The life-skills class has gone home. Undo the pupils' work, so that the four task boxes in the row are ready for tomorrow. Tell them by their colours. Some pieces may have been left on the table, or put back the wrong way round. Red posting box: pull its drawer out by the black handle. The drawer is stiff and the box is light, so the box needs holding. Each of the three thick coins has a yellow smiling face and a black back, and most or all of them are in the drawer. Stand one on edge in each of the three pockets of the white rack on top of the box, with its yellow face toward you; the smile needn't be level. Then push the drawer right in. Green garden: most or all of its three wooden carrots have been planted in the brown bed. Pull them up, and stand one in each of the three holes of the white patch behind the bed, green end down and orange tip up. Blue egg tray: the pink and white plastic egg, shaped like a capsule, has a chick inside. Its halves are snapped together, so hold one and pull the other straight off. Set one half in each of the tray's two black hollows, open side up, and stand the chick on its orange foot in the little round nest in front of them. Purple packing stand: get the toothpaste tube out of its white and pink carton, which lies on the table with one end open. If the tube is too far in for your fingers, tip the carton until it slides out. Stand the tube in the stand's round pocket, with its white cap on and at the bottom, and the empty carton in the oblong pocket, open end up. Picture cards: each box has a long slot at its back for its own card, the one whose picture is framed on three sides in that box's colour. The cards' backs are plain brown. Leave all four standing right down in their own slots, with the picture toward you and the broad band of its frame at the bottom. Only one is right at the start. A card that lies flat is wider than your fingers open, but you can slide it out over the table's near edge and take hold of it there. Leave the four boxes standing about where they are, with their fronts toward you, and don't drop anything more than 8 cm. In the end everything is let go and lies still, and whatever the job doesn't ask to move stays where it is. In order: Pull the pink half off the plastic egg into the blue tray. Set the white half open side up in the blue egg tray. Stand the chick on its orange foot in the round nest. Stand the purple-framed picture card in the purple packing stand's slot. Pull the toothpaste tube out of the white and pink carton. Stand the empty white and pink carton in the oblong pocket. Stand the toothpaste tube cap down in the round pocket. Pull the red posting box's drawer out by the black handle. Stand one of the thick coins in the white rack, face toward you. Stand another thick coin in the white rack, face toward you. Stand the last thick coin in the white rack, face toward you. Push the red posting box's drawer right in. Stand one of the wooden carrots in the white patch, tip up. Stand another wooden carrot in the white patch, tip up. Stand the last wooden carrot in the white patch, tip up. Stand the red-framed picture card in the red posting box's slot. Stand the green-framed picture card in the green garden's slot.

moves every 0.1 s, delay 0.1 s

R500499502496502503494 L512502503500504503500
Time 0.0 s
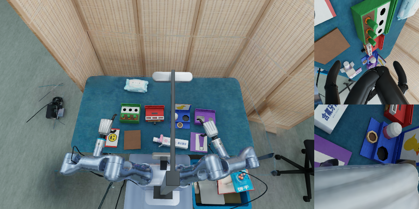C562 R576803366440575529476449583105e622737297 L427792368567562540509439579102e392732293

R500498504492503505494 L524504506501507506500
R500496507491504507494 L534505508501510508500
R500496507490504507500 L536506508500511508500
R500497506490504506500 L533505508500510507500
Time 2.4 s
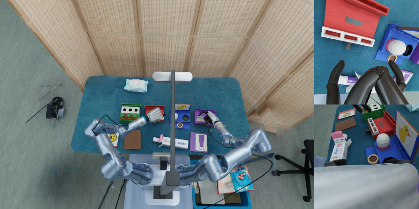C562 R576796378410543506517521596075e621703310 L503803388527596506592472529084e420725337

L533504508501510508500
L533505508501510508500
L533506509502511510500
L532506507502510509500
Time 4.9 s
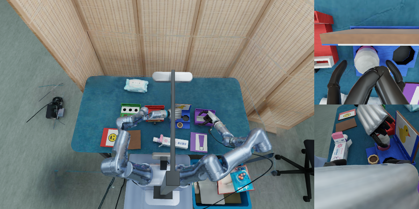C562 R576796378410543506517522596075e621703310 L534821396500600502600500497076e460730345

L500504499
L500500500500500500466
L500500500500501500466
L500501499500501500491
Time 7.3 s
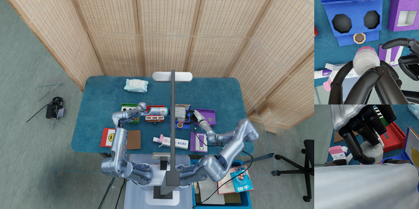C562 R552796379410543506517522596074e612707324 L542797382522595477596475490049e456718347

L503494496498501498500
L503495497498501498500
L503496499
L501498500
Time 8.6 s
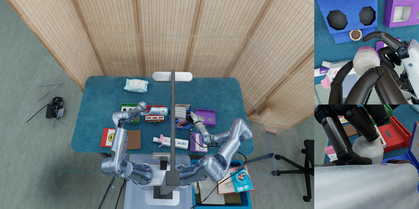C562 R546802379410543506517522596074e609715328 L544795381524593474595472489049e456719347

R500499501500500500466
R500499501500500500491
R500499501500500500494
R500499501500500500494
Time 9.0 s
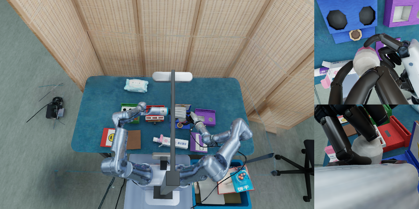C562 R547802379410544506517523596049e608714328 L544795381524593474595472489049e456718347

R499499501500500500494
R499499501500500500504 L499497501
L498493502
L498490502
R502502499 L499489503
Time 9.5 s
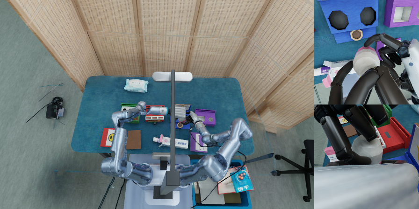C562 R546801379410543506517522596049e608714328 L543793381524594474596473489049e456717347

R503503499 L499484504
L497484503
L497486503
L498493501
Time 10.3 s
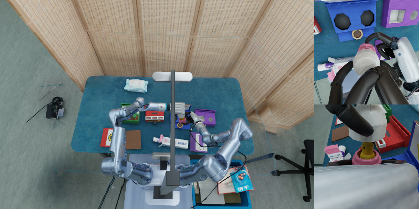C562 R547802379410544506517523596049e608714328 L541784384524594474595472490049e454710348

L498493501
L498493501
L499496500
hold
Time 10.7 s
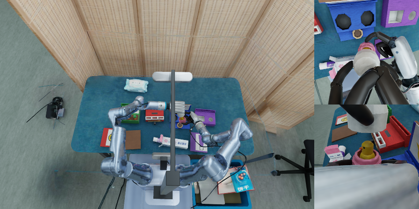C562 R546802379410544506517523596049e608714328 L540782385524594474595472490049e454709348

hold
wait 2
R502496503501505500500
R504493506502510499500
R504492508504514499500
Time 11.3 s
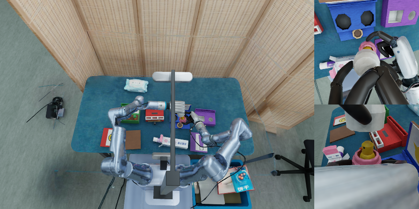C562 R547801380411544511522522595049e608715328 L540782384524594474595472489049e454708348

R505492510504516499500
R506495510504517498500
R506497511505518498500
R506503510504519498500
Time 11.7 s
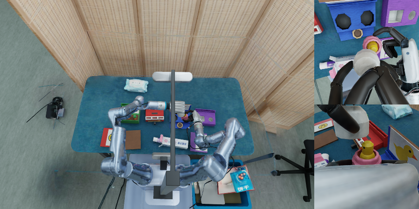C562 R550798385418545537547514587049e601725332 L540782384524593474595472489049e454708348

R507506511504519498500
R507510511504519498500
R507514511505519498500
R506520511505519498500
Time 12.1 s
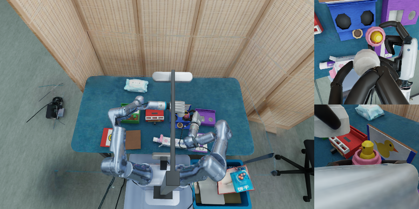C562 R554802390434544561570507571049e589739334 L540782384524593474595472489049e454708348

R506524511504519498500
R505526509503516499500
R503524506503512499500
R502520504502508499500
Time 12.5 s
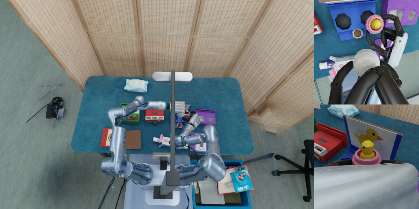C562 R556811393449541576584502555049e578750332 L540782384524593474595472489049e454708348

R501516504501506499500
R501512503501504499500
R499510501
R499508500e491499502
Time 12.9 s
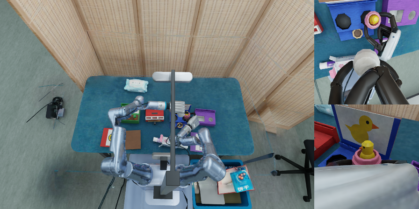C562 R557818395456541580588501548049e571755329 L540782384524593474595472489049e454708348

R499507501e491497503
R500507501500500499500
R500507501
R499508500
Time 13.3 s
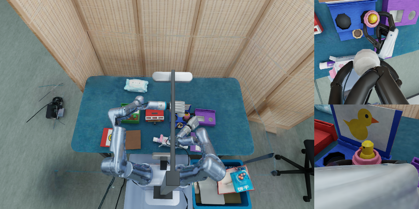C562 R557821395457540581588500547049e568755329 L540782384524593474595472489049e454708348

R499504500
hold
Re496497503
Re496497503
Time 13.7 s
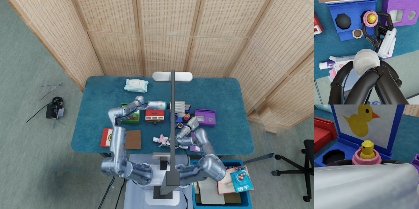C562 R557822395457540581588501547049e567756329 L540782384524593474595472489049e454708348

hold
hold
hold
hold
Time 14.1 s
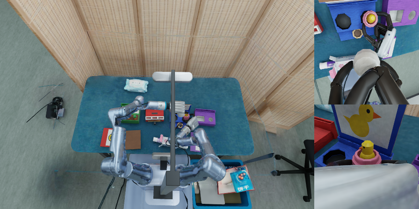C562 R557822395456540580588500548049e567755329 L540782384524593474595472489049e454708348

hold
hold
R500502499
R499505497500501499500
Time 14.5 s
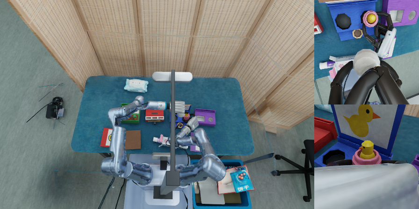C562 R557822395457540581588500547049e566756329 L540782384524593474595472489049e454708348

R499507497
R498508498
R500507500
R499508501
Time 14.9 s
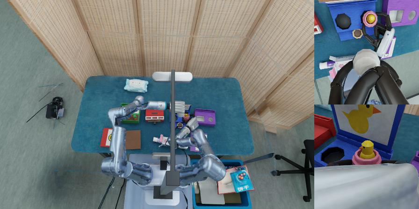C562 R557825394458541581589499547049e564757328 L540782384524593474595472489049e454708348

R499507500e492499501
R499503500e494497502
hold
hold
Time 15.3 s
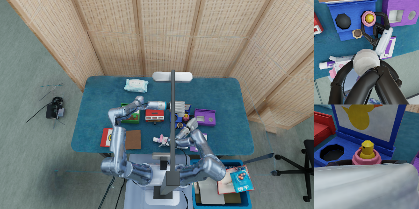C562 R557826395458541581588500547049e563757328 L540782384524593474595472489049e454708348

hold
hold
R500500500500500500523
R500500500500500500523
R500500500500500500510
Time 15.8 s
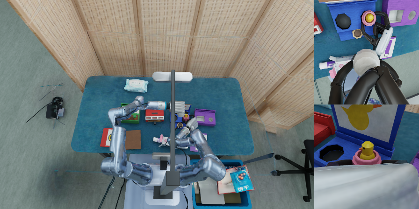C562 R557826395458541581588499547059e563757328 L540782384524593474595472489049e454708348

hold
hold
hold
R504491491 L501501499496498498500
R509481483 L501501498491497496500
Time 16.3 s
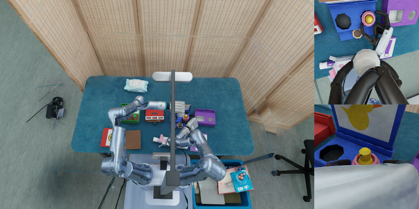C562 R557826394457541581588500547059e564756329 L540782384525593473595472490049e454709348

R516475483499498500500 L501502498489496495500
R519472487498495500500 L500502499489495495500
R519474490498495500500 L500503498489496495500
R520474495498493501505 L501501499490496495500
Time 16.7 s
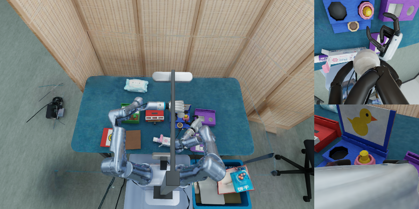C562 R563816388454542578586501551059e576749332 L540783383532586461594465500049e453713348

R522473500496489501505 L501502498489496495500
R525472503496488501500 L501501498489496495500
R524473501497487501500 L501502498489495495500
R524473499498486501500 L502502498488495494500
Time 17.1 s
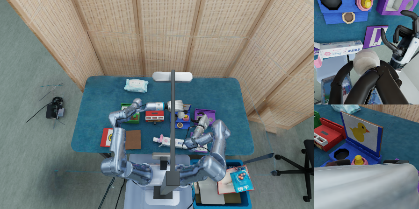C562 R572803388440545566575505566061e594732334 L541783382541575448590460513049e452718347

R521477498499488501500 L501502499489496495500
R519478495501487499500 L501502498488495494500
R519478492503483499500 L501502498485494493500
R517481489506483497500 L501503497483494492500
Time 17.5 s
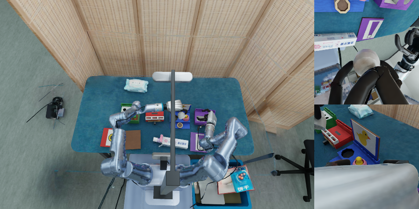C562 R579794387428543555562504578061e605718330 L541784381549562439586457526049e452723347

R512486487507483495500 L501502498484494492500
R503491487509484494505 L501503497484493492500
R501494489511486492505 L501503497484493493500
R494496489511487493500 L501503497483494493500
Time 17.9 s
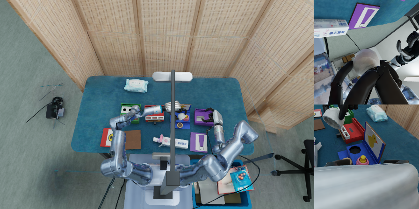C562 R583788383420544542542490590062e613713323 L541785379561541432578456544049e451730345

R491496490511487493500 L501503498483494493500
R487495491512487492500 L501504498484493492500
R484494492512488492500 L501504497483493492500
R481489491514489495500 L501504497483493493500
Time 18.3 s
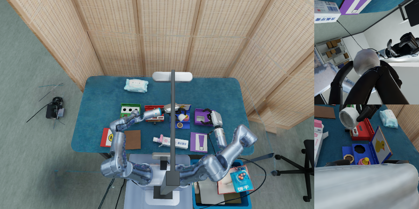C562 R579786379419547534522470593062e614719321 L542786378570516430570461560049e450736343

R480486489515489496500 L501503497483493493500
R479487485516491497500 L501503497483494493500
R479487483518493499500 L501504497483494493500
R478491480518495499505e501535482 L501504498483493492500
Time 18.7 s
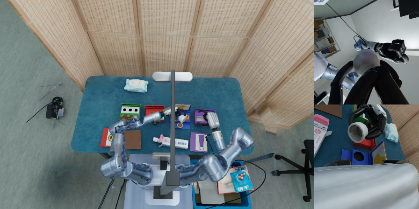C562 R570780374417545533506448585062e613728319 L542788376576492436560471575049e448740341

R478494479518496497505e501535478 L501504497483493492500
R476498481517497496505 L501504497483494493500
R475501483516497494500 L501503497484494494500
R484501489509498497500e499518485 L500502499491496496500
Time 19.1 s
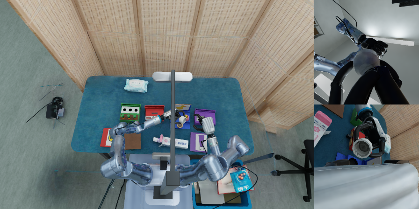C562 R561778367418542539497428569064e612741313 L543789375579470447551485585049e447744339

R487503493507499496500e502513483 L500501499494498497500
R486505496508499493500 L500501500495498498500
R482505495507498495500 L501501500495498498500
R489503497505499497500 L500501500496498499500
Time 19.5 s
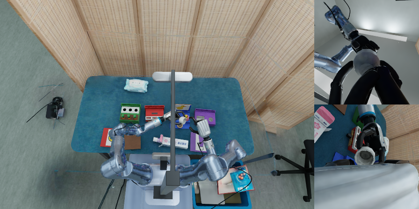C562 R554780364421544543488420559065e610748309 L543789374580462453548492588049e447746338

R493503501e502506489
R495504505e503505488
R496505506 L500500502
R496504505
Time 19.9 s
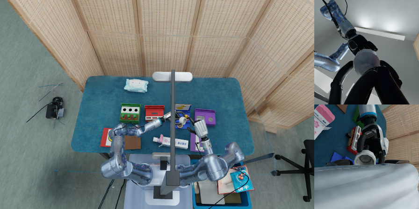C562 R552781365421544544487419557065e609751307 L543789374580460455547493588049e446746338

R496504505
R496505505
R496504505500500499500e499505494
R497502503e501503494
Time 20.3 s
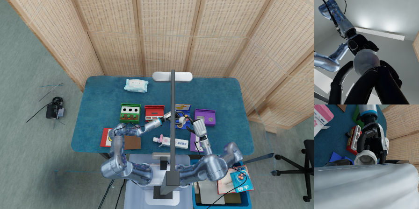C562 R550783366421544543486419557065e608752307 L543789374580460455547493588049e446746338

hold
hold
hold
R498504504501501502500
R496508506502501502500
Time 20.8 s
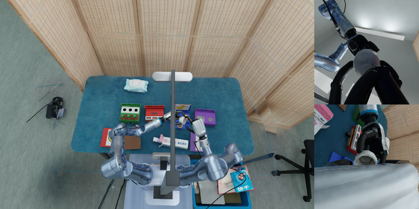C562 R550784368421544544487419557065e607753305 L543789374580460455547493588049e446746338

R495508506501502502500
R496505506
R496503505
R497504505
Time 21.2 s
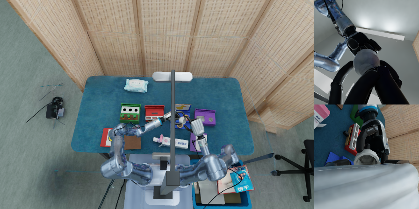C562 R548787370422542546489418556065e604757305 L543789374580460455547493588049e446746338

R496504505
R496504506501500501500
R497503504e495506497
R499501502
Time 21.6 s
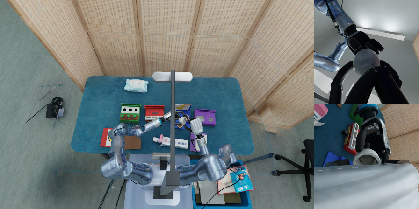C562 R547788372421541546490418556065e602759305 L543789374580460455547493588049e446746338

hold
R500500500500500500469
R500500500500500500469
R500500500500500500489
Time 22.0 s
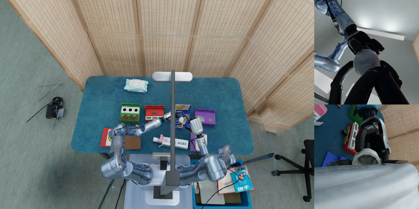C562 R547788372421541546490418556052e602759305 L543789374580460455546493588049e446746338

R500500500500500500494
R500500500500500500494
R500500500500500500494
R500500500500500500504
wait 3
L500501500500500500524
L500501500500500500524
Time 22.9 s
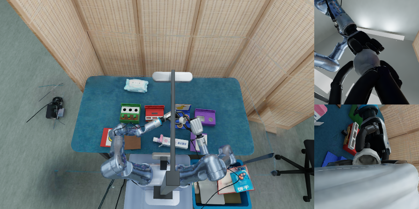C562 R547788372421541546490418556049e602759305 L543789374580460455546493588052e446746338

L499500500500500500511
hold
hold
hold
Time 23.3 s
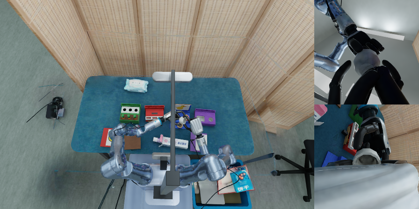C562 R547788372421541546490418556049e602758306 L543789374580460455546493588061e445745338

hold
R498504503498499496500 L489494505
R496507506497497491500 L478488510
R495509509496496488500 L469487511503498502500
R495511510496495487500 L466491506505498505500
R495509508496496489500 L471493504503498505500
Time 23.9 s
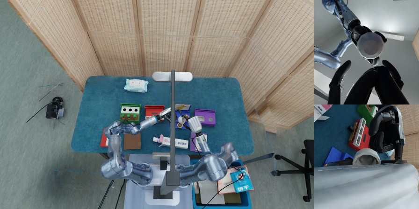C562 R545792375426555540474423559049e605753310 L532785378582465455545492589061e437739340

R495510509496496488500 L471498499505496508500
R494512511495495486500 L468503494508494512500
R496509509496496490500 L475503496505495508500
R496508508496496490500 L475502496505495508500
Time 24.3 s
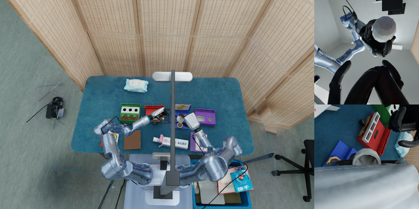C562 R543795379434567533460431561049e607747315 L522786377588479457542489590061e427732339

R494512509496495486500 L470504493508494512500
R496509508497496489500 L475502496504495508500
R496509508496497489500 L475502495504495508500
R495512510495496486500 L469503493508494511500
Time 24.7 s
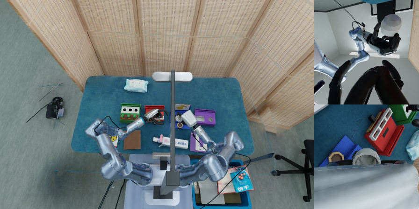C562 R541799382444579526447442561049e607740320 L511787374592495461538486592061e419727336

R495508508496496490500 L475502495505495508500
R496508508497496490500 L476502495505495508500
R495512510496495486500 L470503493508495511500
R496508508497496489500 L475503495505495508500
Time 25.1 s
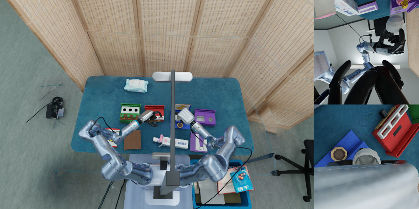C562 R539804386459590517432458561049e605732327 L498789371594516469533480592061e411723332

R496508508496497489500 L475502495506495508500
R495512510495496486500 L470503493508494511500
R495508508497496490500 L475503495505495508500
R495508508497496489500 L476503495505495508500
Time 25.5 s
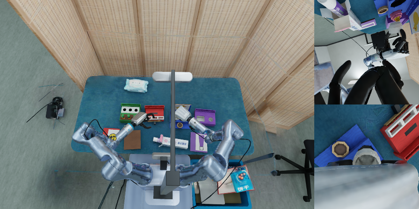C562 R537807390473596511424472558049e601724332 L488790369593530478530476592061e406720327

R496512511495496486500 L469504493509494512500
R495507509496497490500 L475503494506495508500
R496511508497497489500 L476502494505495508500
R496516510496495486500 L471503493508495511500
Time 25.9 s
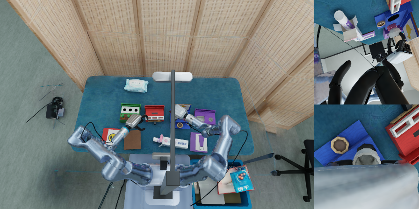C562 R535811393487599505418487556049e596720336 L478791367589544487528471592061e402720322

R496512508497496490500 L476503494506495508500
R498515504499498495500 L476503494506495508500
R500521501499499497500 L472502493508495510500
R500518500499499497500 L476503494506496508500
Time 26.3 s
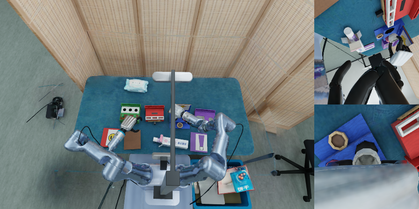C562 R534818396499600501415498553049e590720340 L466793364581559500526464590061e398721316

R500508500 L481502495505496507500
L482502496505496507500
L484503495504497506500
L487502497504498505500
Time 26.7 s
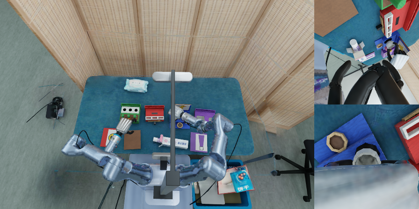C562 R534820396500600500415500552049e589722340 L458794362574567508526460588061e396723312

L490501497503498504500
L492501498502498503500
L493501498501498502500
L493501498502499503500
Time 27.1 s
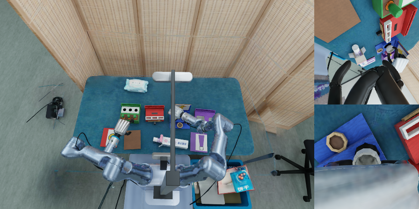C562 R534820396500600500415500552049e589722340 L455794361571569512525459588061e395724310

L493501498502499503500
L493501498502499502500
L495501499502499502500
L497501500
